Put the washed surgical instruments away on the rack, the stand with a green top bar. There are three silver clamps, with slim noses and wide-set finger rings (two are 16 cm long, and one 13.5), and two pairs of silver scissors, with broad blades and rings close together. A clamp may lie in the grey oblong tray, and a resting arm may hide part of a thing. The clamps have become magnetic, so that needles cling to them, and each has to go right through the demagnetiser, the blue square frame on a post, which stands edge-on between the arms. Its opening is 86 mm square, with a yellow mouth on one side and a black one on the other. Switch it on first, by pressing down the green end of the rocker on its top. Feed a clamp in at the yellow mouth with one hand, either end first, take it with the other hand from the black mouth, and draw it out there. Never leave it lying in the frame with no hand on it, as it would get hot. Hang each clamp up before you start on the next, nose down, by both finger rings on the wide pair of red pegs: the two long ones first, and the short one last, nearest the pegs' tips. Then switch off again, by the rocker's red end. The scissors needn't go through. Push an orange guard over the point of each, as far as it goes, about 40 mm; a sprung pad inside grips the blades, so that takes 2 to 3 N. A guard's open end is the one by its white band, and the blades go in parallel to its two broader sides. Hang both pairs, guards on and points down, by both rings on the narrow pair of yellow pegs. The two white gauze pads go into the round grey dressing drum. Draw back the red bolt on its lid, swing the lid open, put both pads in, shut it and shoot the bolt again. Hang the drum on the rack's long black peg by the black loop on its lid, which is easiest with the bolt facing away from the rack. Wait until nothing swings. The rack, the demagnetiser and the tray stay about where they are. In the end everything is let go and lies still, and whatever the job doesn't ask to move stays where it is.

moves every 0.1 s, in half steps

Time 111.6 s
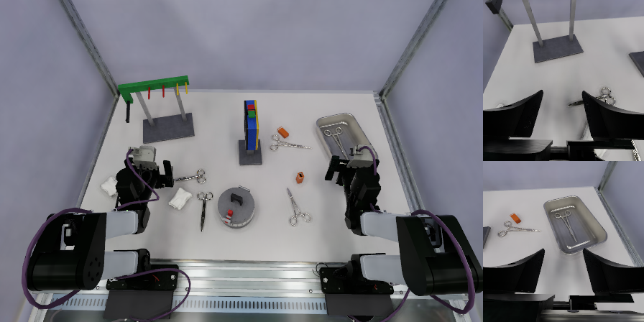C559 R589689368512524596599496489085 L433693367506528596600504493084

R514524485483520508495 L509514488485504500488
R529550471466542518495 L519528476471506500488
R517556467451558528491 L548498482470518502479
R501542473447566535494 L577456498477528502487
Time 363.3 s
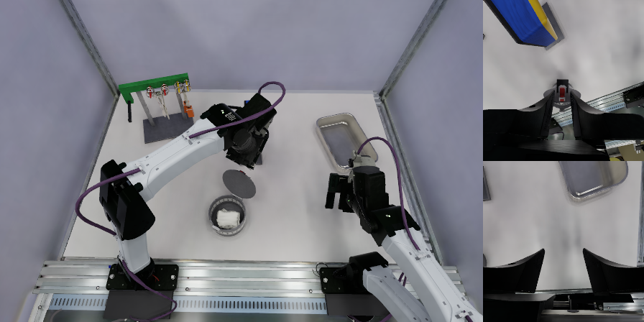C559 R581688338505571570600500493084 L507669353519592535588500452032

L490556485473502515500
L493544488478502513500
L493520481485502508500
L492500477491502504500
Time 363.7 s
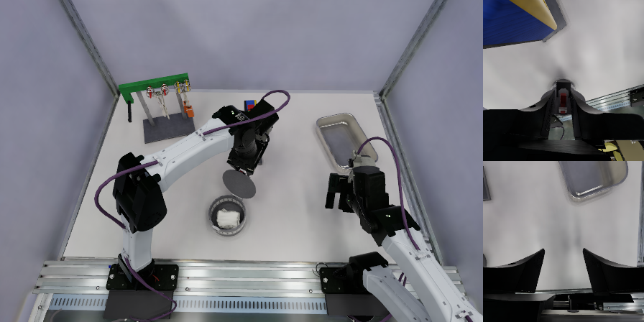C559 R581688338505571570600500493084 L506676352513596526588501453031

L489490472494502500495
L486488467496502501495
L486488469
L485486471
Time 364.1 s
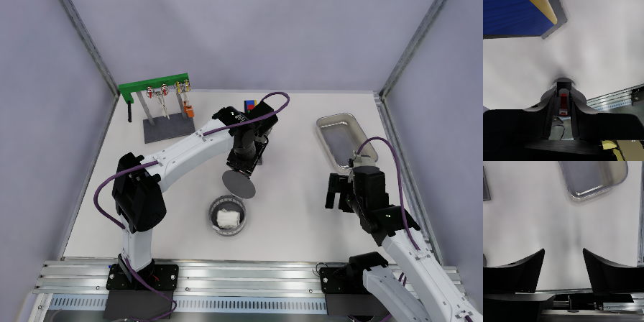C559 R581688338505571570600500493084 L505677351512596525588501453027

L489482478
L489484478
L489484478496502499495
L489484478496502499495
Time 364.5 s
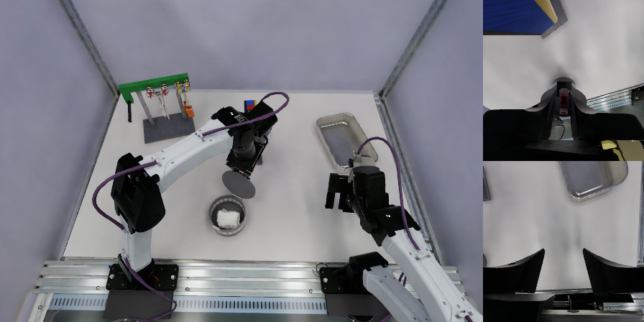C559 R581688338505571570600500493084 L504677350512596525588501453024

L491484481496502499494
L494490486498502501494
L494500490498500501495
L498506493497500503494
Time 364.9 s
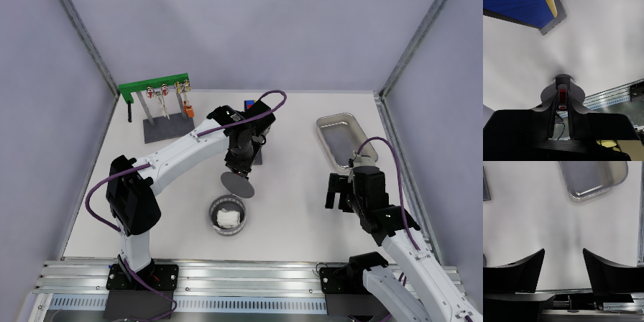C559 R581688338505571570600500493084 L503674349513596524588500452017

L499506496499500502494
L501502498499500502494
L501502502500500500495
L501502502500500500495
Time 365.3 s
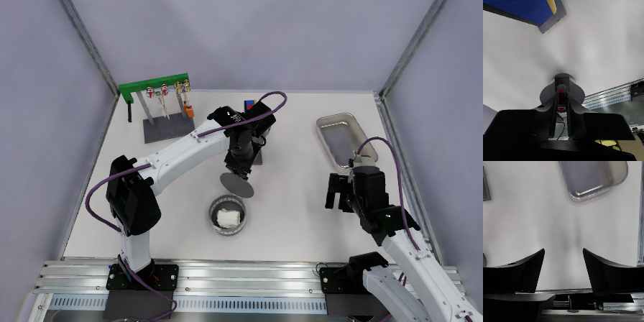C559 R581688338505571570600500493084 L503675348513596523588500452014

L501502502500500500495
L515486523522496487507
L527470545544492475500
L524442542571488459500
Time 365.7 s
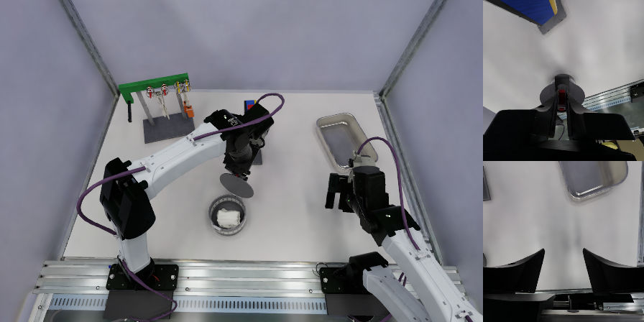C559 R581688338505571570600500493084 L503674347516594529588500453014

L522414541593484447500
L508408525606482440500
L498402514609478436500
L494408500605478434500
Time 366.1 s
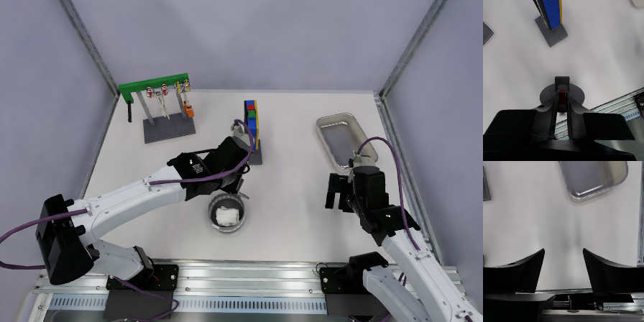C559 R581688338505571570600500493084 L498671341531573561589501454014

L492414492601476432500
L488442484590478438500
L483464479579482445500
L488496470557490458500
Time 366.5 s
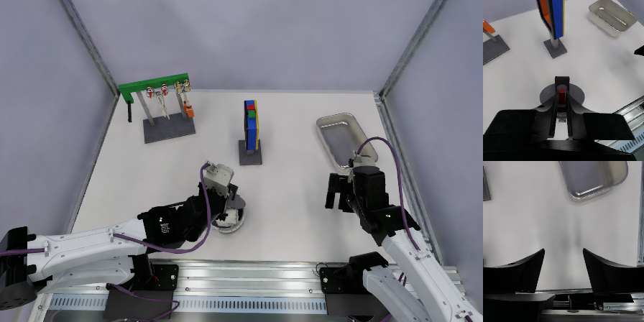C559 R581688338505571570600500493084 L493673333541543581589500455014

L492522462540496469500
L498526468525498478500
L503534474515498483500
L504532485508498488500
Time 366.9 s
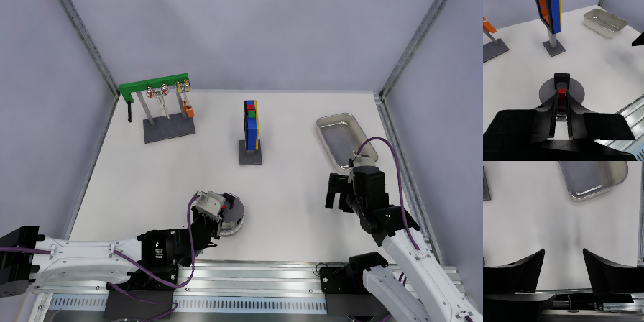C559 R581688338505571570600500493084 L490682325545527585588501453014

L507534489505498489500
L504538493501500496500
L500540494500500500500
L502522499
